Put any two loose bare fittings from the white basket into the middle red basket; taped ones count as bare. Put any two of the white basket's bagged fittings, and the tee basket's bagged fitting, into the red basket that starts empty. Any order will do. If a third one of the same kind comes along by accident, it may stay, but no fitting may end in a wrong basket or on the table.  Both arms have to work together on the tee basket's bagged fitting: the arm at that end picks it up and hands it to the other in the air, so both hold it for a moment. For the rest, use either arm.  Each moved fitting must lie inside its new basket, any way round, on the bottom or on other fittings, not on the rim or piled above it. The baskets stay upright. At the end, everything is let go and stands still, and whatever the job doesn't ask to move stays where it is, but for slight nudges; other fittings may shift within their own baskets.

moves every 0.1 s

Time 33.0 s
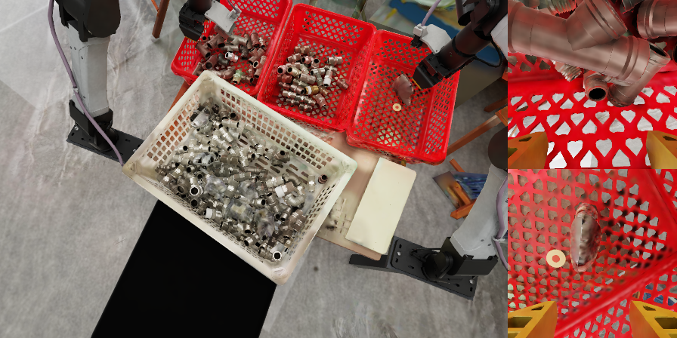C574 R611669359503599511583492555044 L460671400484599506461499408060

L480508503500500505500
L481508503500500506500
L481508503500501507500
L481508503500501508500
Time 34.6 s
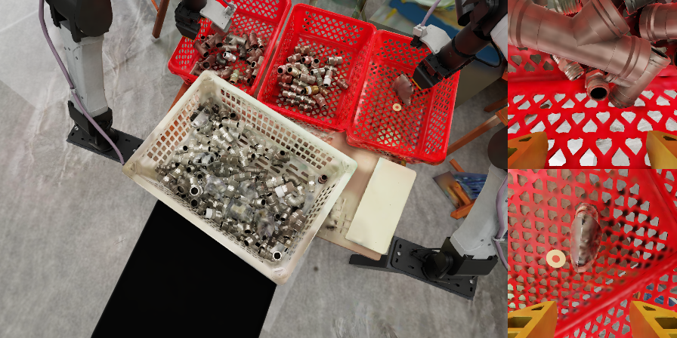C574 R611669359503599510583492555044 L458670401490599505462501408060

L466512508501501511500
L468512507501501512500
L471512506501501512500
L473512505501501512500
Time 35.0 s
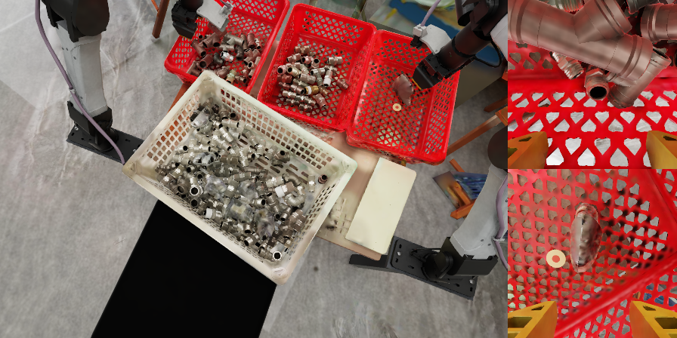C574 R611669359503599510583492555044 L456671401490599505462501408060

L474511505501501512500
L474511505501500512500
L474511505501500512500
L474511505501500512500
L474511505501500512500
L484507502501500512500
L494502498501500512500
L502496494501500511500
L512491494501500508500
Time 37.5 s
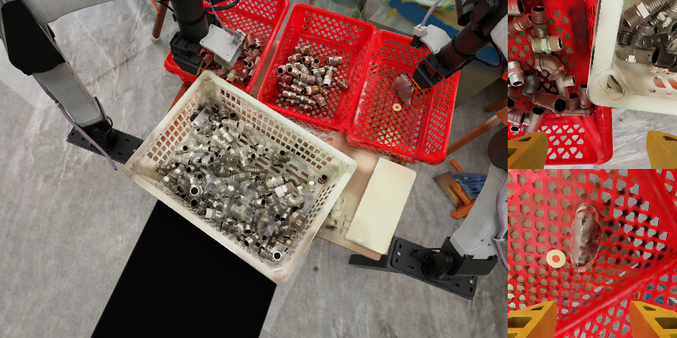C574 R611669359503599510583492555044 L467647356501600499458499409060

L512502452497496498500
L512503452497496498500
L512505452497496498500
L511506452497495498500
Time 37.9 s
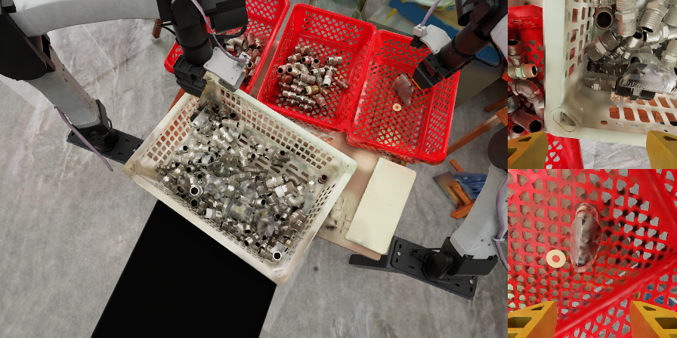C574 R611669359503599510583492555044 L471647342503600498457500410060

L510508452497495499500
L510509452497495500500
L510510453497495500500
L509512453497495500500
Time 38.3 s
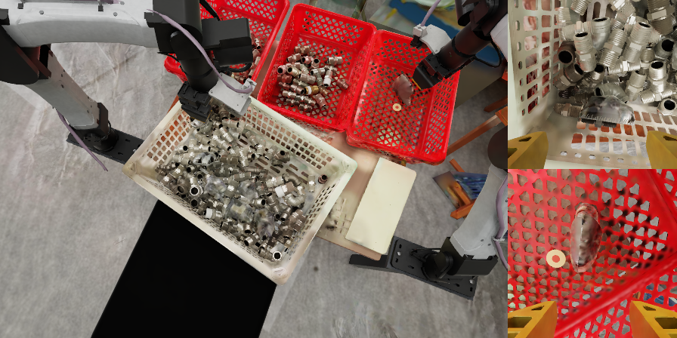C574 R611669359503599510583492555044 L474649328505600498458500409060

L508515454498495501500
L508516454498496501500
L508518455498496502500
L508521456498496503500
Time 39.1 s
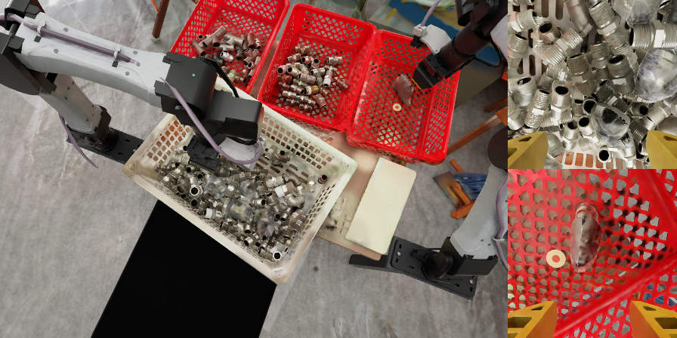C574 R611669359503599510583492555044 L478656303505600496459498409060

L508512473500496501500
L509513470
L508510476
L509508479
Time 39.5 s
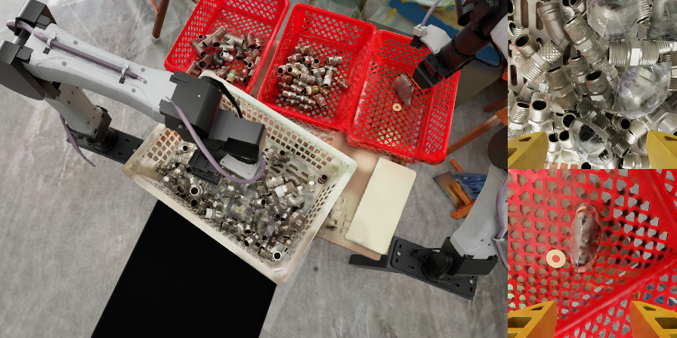C574 R611669359503599510583492555044 L479658297504600496460498408060

L509507480
L509508480
L507508482
L507507483
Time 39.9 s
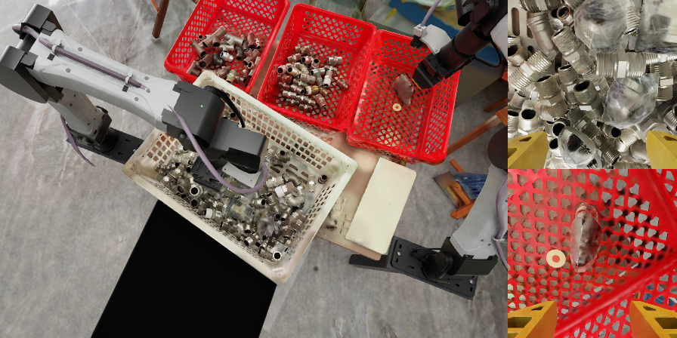C574 R611669359503599510583492555044 L480659293504600496460497408060

L508507483
L508507482
L507508484
L506506486
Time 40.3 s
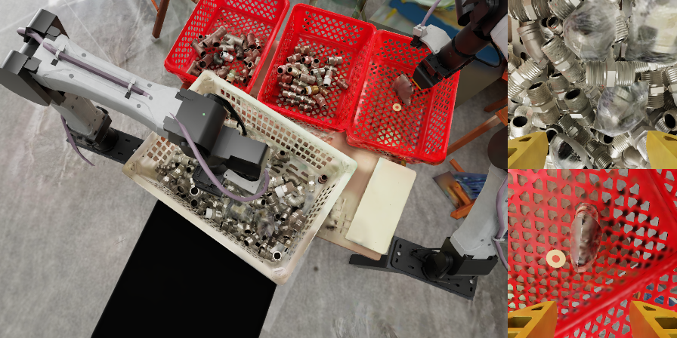C574 R611669359503599510583492555044 L480660291504600495461497408060

L506506489
L506505490
L505505491
L505505491
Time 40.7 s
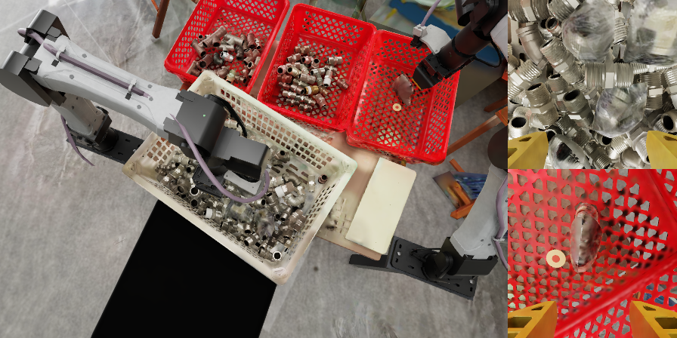C574 R611669359503599510583492555044 L481660290504600495461497408060

L505505491
L504505493
L502503497
L502501499
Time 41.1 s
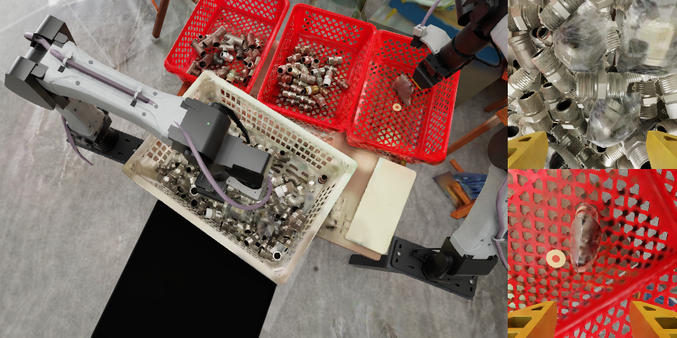C574 R611669359503599510583492555044 L481661288504600496461497408060

hold
hold
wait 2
R498497486500502501500 L501510498
R496493473500504502500 L503520496500502500500
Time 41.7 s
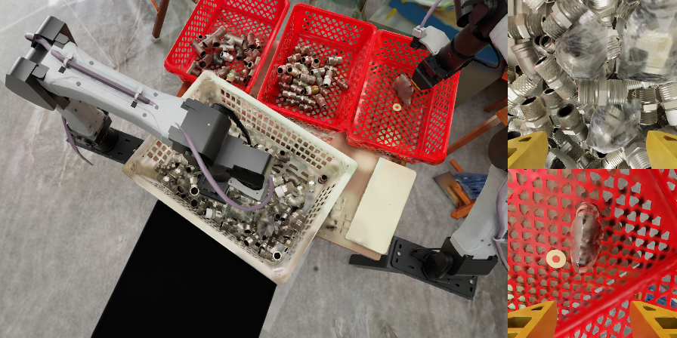C574 R611671357503600508583493555044 L484661287507600495461498408060

R495488460500506503500 L500529496
R493474459503508503500 L494535499502502504500
R492469459505509504500 L491534501502501505500
R490473459505509504500 L490530503502501505500
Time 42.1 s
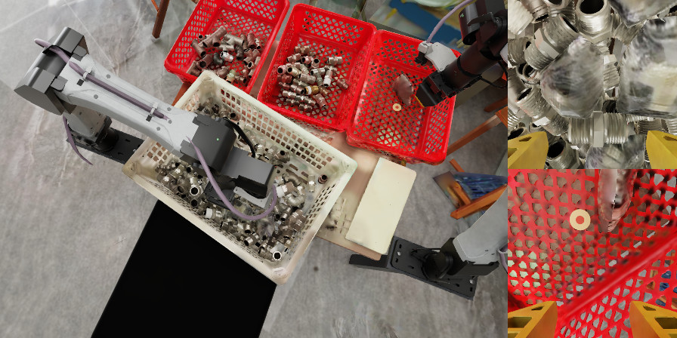C574 R610667344503600507587494548044 L486670285508600494460498408060

R488479457503508505500 L490527504502501504500
R487482456502508505500 L491527504501501504500
R487482457502508506500 L490521504502500504500
R487482457503508506500 L489515505502500505500
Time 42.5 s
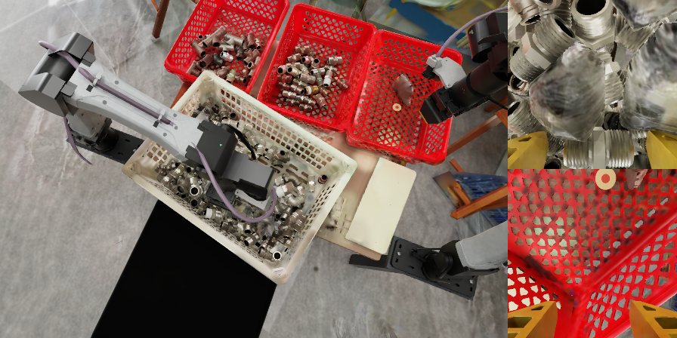C574 R608663330501600507591496541044 L486674285508600495460498408060

R487482457503508506500 L489515505501500505500
R487483455502509506500 L489515504501501505500
R487484455501509506500 L489515504501501505460
R488486454501509506500 L489515505501500505460
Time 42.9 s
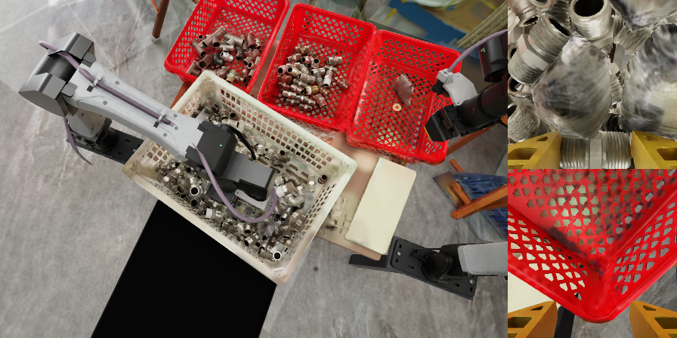C574 R606658317498600509594499533044 L486674285508599494460498408041

R488487454501508506500 L489514505502500505460
R488487453501508506500 L489514505502500505460
R488488454501508506500 L489506506502500505460
R488490456501508506500 L488498506502500505490
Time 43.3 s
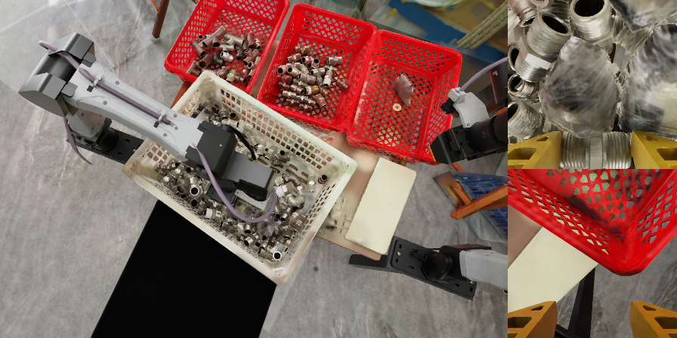C574 R603653303496599510597502526044 L486674285508599494460498408041

R490494470500506505500 L489498505502500504490
R492498483500504504500 L490487505501500503490
R494502491499502503500 L491479505501500503490
R495503492 L494474504
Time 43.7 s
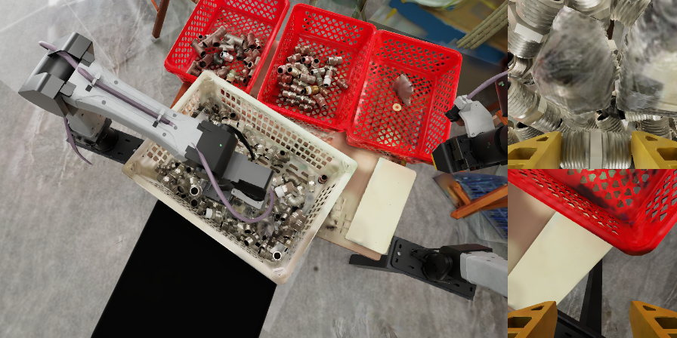C574 R602651299495599511598503522044 L483672286503600496460498409041

R495503492 L502470501
R495503492 L504470501499500497490
R496501494 L503472501499500496490
R498499496 L503474501499500496490
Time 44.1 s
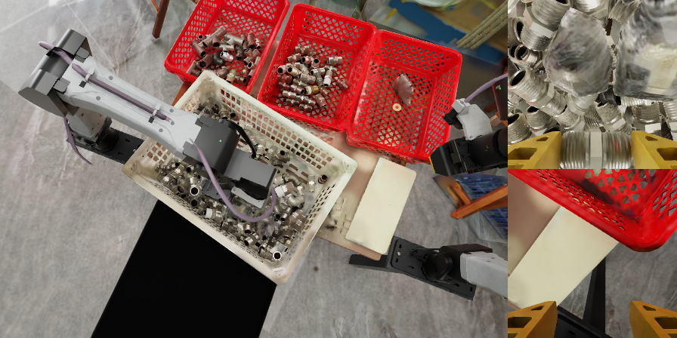C574 R601652297493599510598505522044 L483668286502600497460498408041

R499500498 L502475502499500496490
L502474501498500496490
L502474501498500496490
L502474501498500496490
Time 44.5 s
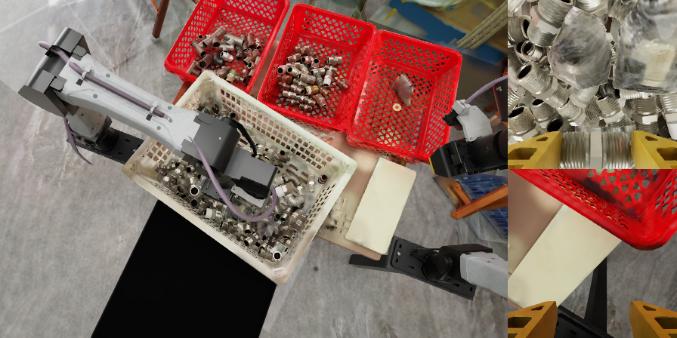C574 R601652297492599510597505522044 L483665286501600497460498408041

L502477501498500496490
L501480501498500496490
L501482502498500496490
L500482502498500496490
L500482502498500496490
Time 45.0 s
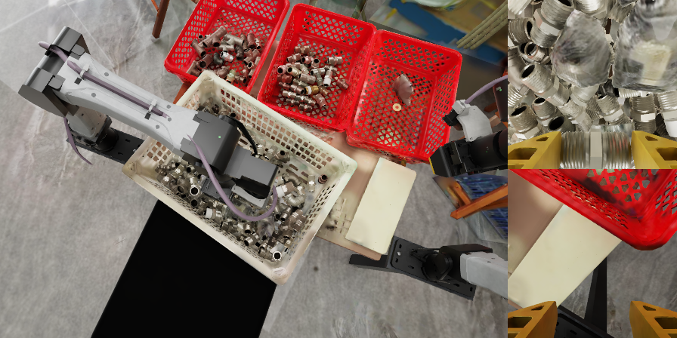C574 R601652297492599510597505522044 L483664286502600497460498408041

L500482502498500496490
L501484501498500496490
L502489501499500497490
L501495500
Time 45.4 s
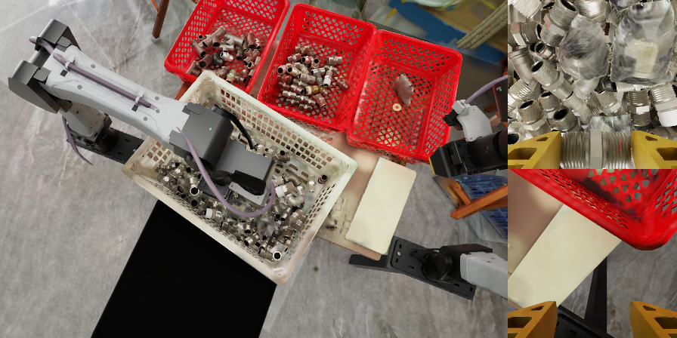C574 R601652297492599510597505522044 L483660286505600496460498409041

hold
hold
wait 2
L508496511501500499490
L516492522501500497490
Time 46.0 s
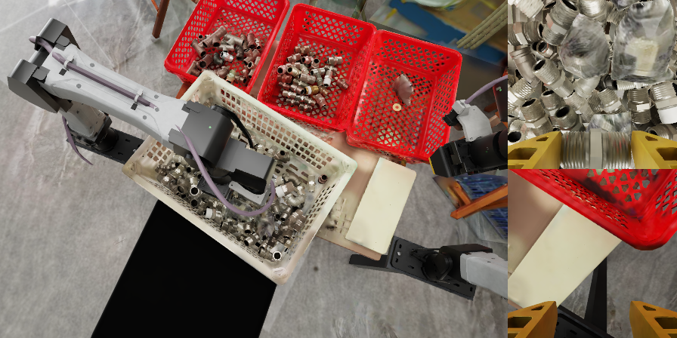C574 R601652297492599510597505522044 L484659287506600496459498409041

L524490531501499496490
L526491535502499496490
L526492534503500496490
L525496534504501497490
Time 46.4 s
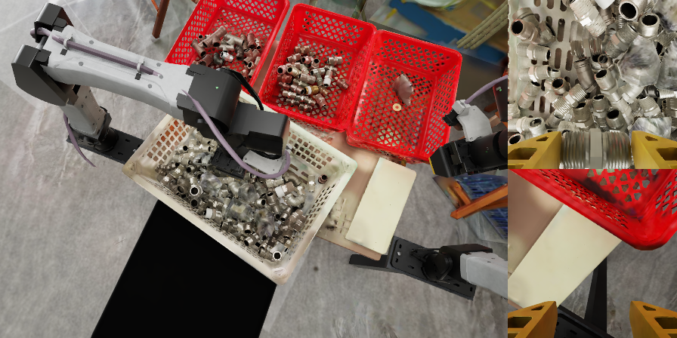C574 R601652297492599510597505522044 L493652298514599496462501407041

L524500534504501499490
L525502535504501500490
R487500499500502501528 L525503535504501500490
R473501497500505501528 L526503535503501499490
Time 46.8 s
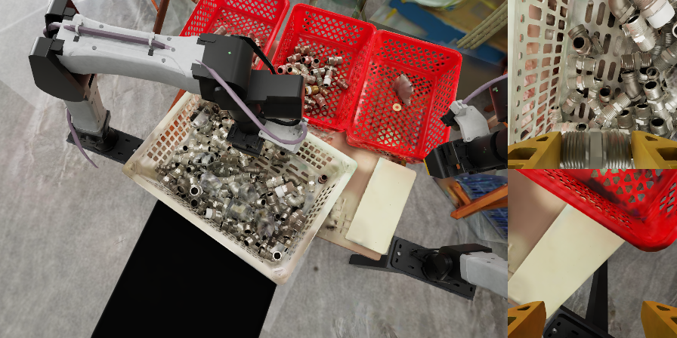C574 R598652296492599510597506523065 L501648309519598499464506407041

R463501496500508502513 L526504534503501499490
R462501496500512503500 L526505535503501499490
R463501496499514503500 L526508535503501500490
R463502496498515503500 L526510535503501500490
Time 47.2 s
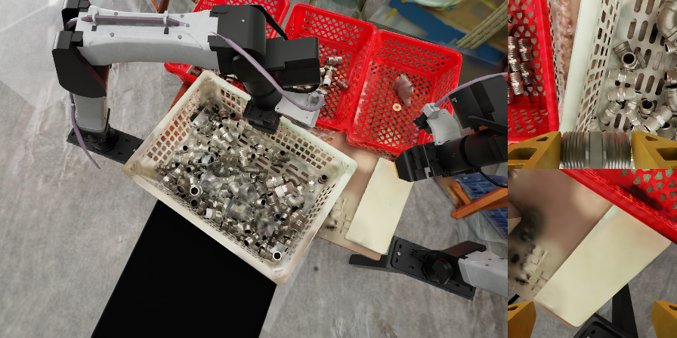C574 R583653295488599511597510520071 L510645321525597501465510407041

R463503497498515502500 L527513535503501500490
R463504499498515501500 L527516535503501500490
R462502500499516501500 L526522535502501500490
R462500502500516502500 L526527534502500500490
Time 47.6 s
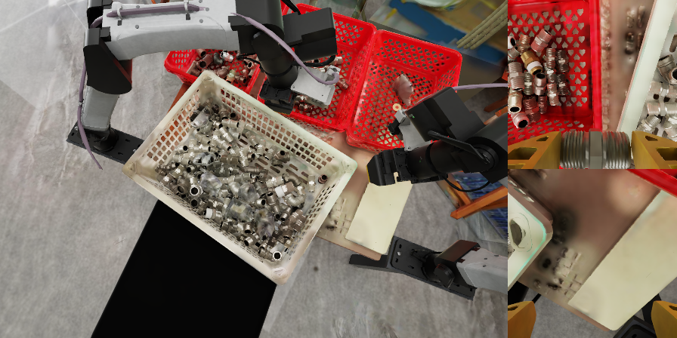C574 R570655292487599509599512512071 L518646332529596504466514407041

R461497504501516502500 L526532533502500499490
R460496505501515503500 L527535531502500498490
R459496506501515503500 L525538529501500498490
R459496506502515503500 L523541528501500498490
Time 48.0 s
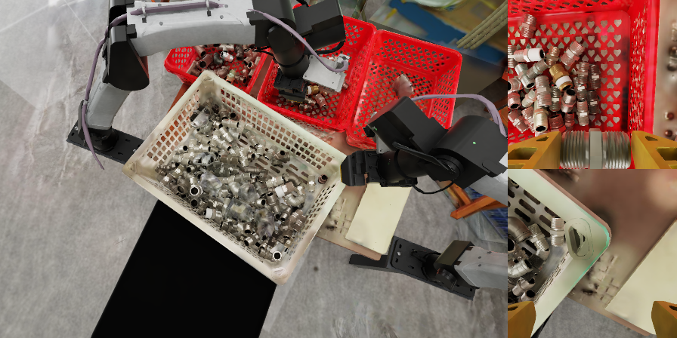C574 R556656290485598509599515503071 L527652343535593507469519407041

R458496505502514503500 L521544527501500499490
R458496505502514502500 L518549526500500501490
R457496505502514502500 L516556525500500502490
R457496506502514503500 L516558525499500502490
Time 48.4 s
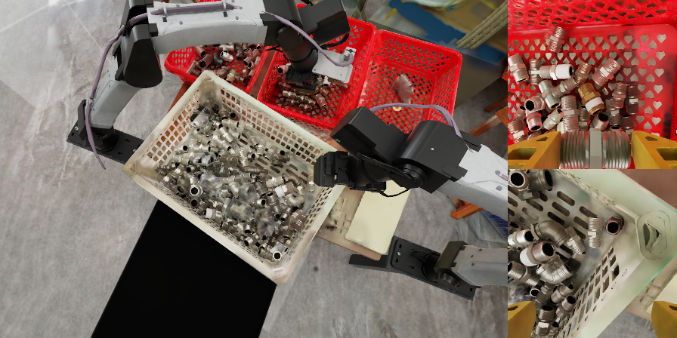C574 R542657289484598510598517494071 L535659352542590511472524407041

R457497506502514503500 L513557521499500502490
R457497506502513503500 L511557517498501503490
R456499505502513503500 L508557510498501504490
R456500505502513503500 L506557504497501505490
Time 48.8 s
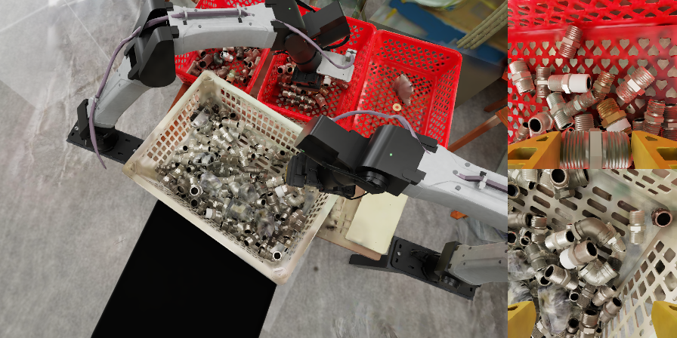C574 R528657288482598511597519485071 L540670359543589513473526407041

R456501505502513503500 L502546500497501504518
R456502506502513504500 L499536498497501504518
R456504506502513504500 L497529497497501504516
R457505505502512503500 L496528497496501504500
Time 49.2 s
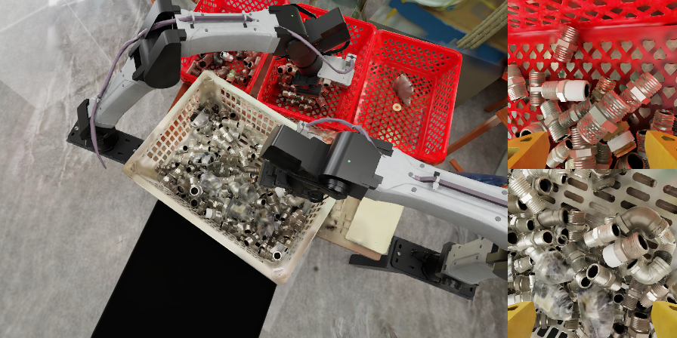C574 R514659287480597512595522477071 L541673359544589513472527408058

R457507504502512503500 L496528497496501504500
R457508504502512503500 L496528497496500504500
R457510505502512503500 L495527497497500505500
R457511505503512503500 L495521498497500504500
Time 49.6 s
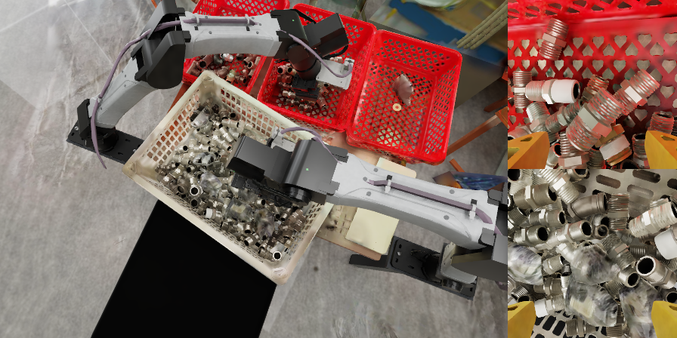C574 R500663286478597513592525469071 L540678359541591511471524407058

R471507506503510502500 L497512499
R474507506503509502500 L500501500
R475505508503509503500 L502497500
R474506507502508502500 L501497500
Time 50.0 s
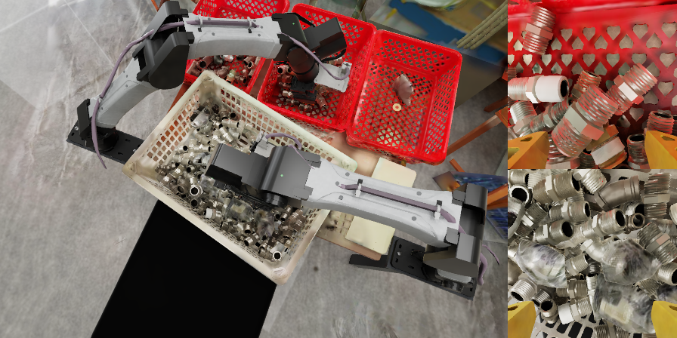C574 R492665286477596515589527463071 L540680359540591509471522407058

R481507505502506501500 L501497500
R484506505502506500500 L501497500
R486504506502505500500 L501497500
R485504506503505500500 L501497500
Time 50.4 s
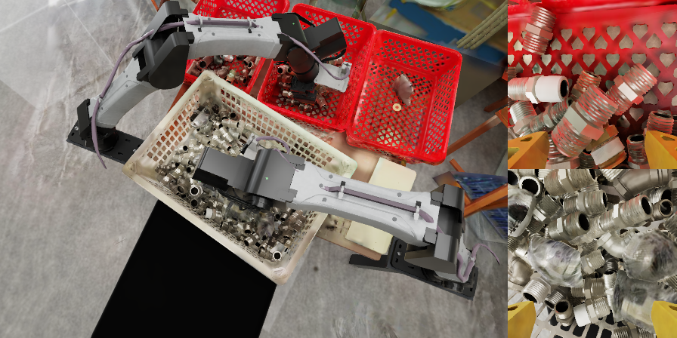C574 R487666286476596516587528460071 L540680359540591509471522407058

R488506506503505500500 L501497500
R489506505502504500500 L501497500
R490506506502504500500 L501497500
R489505506502504500500 L501497500
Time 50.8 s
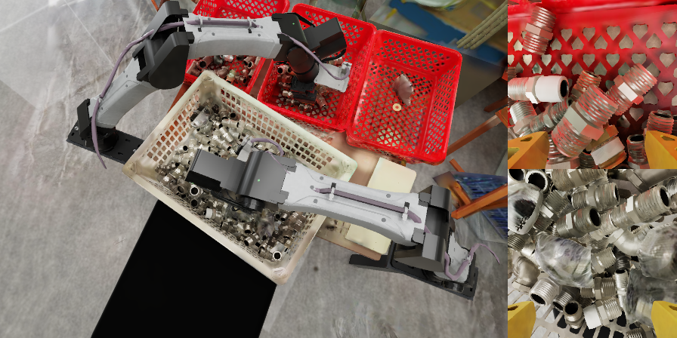C574 R484667286475596516586529458071 L540680359540591509471522407058

R491505505502504499500 L501497500
R493505505502503499500 L501498500
R496504505503503499500 L501498500
R497503506503503499500 L501498500
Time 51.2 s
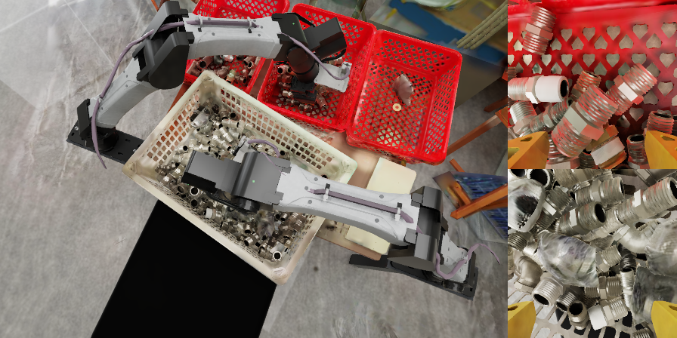C574 R482668285476596516585529457071 L540680359540591509471522407058

R498503506503502499500 L501498500
R498503506502502499500 L501498500
R499504505 L501498500
R499503504 L501498501
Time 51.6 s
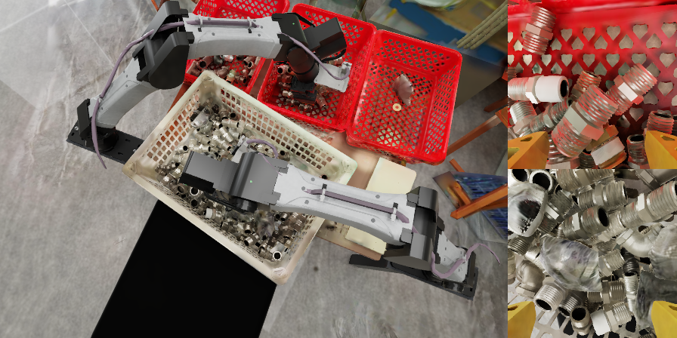C574 R482669286477596518585529456071 L540680359540591509471522407058

R500501503 L501498501
L501498500
L501498500
L501498501
L501498501
L501498501
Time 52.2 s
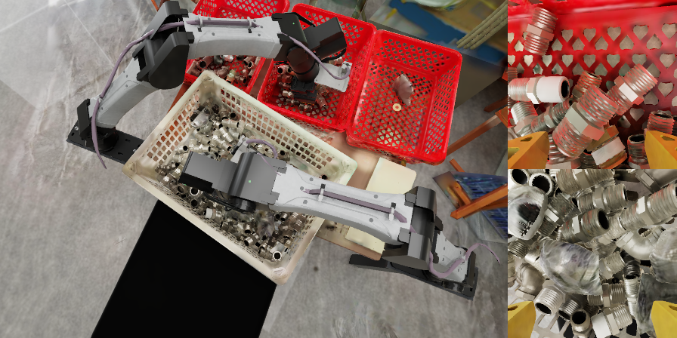C574 R482669287477596519585529456071 L540680359540591509471522407058

hold
hold
hold
hold
R499498502503493500482
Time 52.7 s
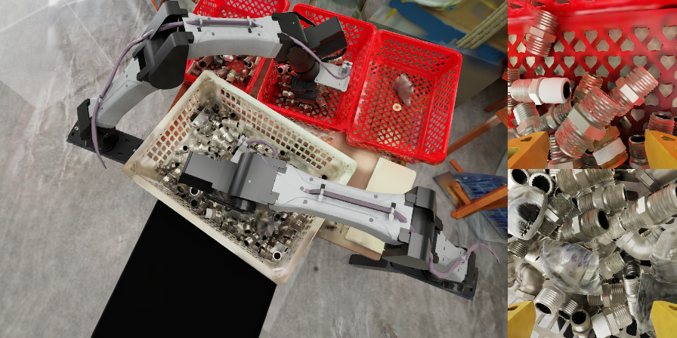C574 R482669287477596519585529456067 L540680359540591509471522407058

R499497505505486500482
R498496507508479499491
R502497508509476498500
R504495509509474497500
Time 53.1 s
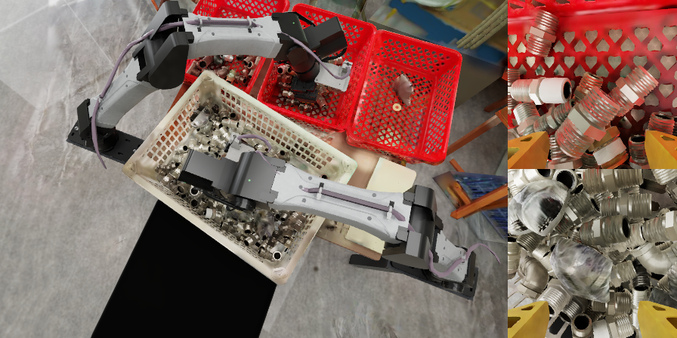C574 R480670289474594520591531473054 L540680359540591509471522407058

R505491509509473497500
R502485509510472499500
R502484507509472500500
R502482506509471500500
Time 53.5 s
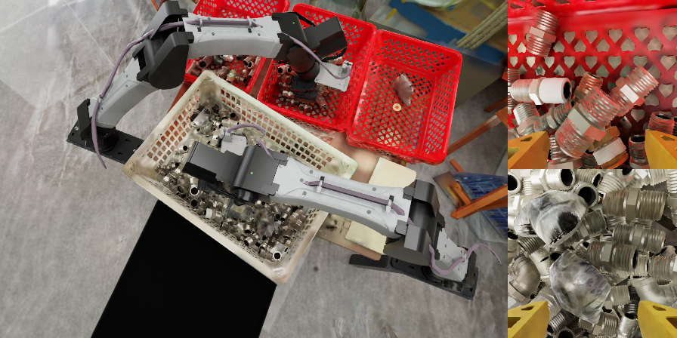C574 R480671293473594522596528499054 L540680359540591509471522407058

R502481505509471501500
R501480505509471501500
R502481505508471500500
R501482505508471500500
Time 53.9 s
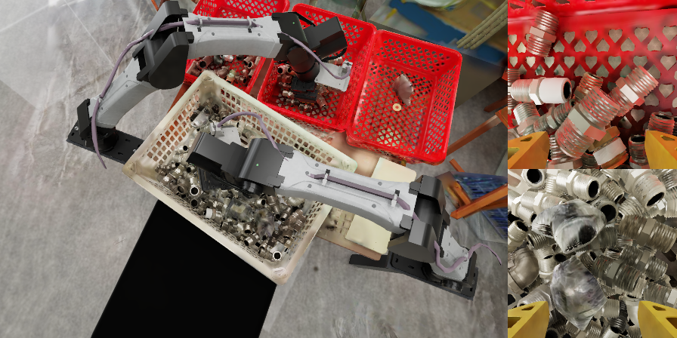C574 R480670296469593522593525525054 L540680359540591509471522407058

R500481505509471501500
R498482505509471502500
R499483504509470502500
R500485503509470501500
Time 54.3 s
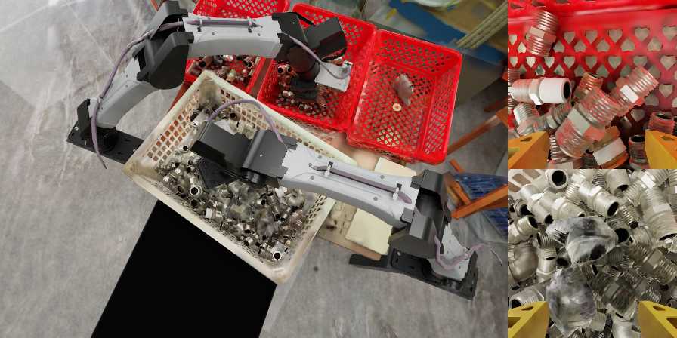C574 R478669300465591521584521550054 L540680359540591509471522407058

R501486503508470501500
R501487503508470501500
R500487503508470502500
R499488503509470502500
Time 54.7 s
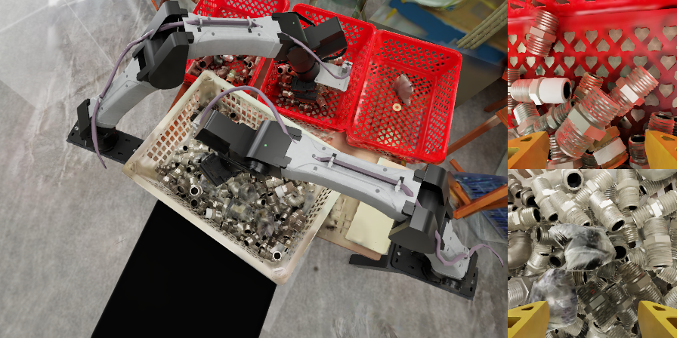C574 R478668303461590519569514571054 L540680359540591509471522407058

R498490503509470502500
R498491502508470501500
R498492503508471501500
R496492504508471502500
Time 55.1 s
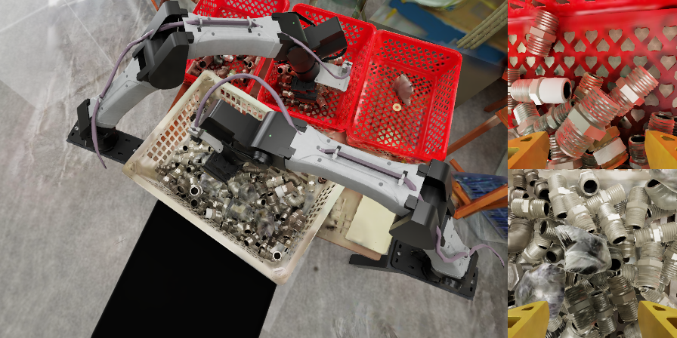C574 R478666306457589517548507587054 L540680359540591509471522407058

R496497504508470501500
R496502503507470500500
R496505503507471499500
R496505500504478500500
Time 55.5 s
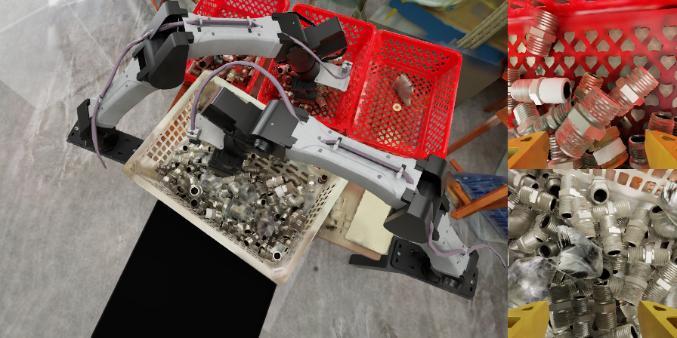C574 R477666308455588513526499597054 L540680359540591509471522407058

R496503498502485501500
R497501496500491502500
R497500496499494502500
R498501496498496502500
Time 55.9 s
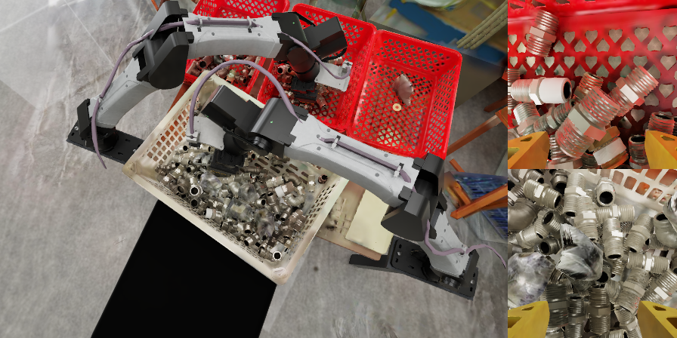C574 R477666308454588512518496598054 L540680359540591509471522407058

R498501496498496502500
R498501497498497501500
R500502498
R500502499
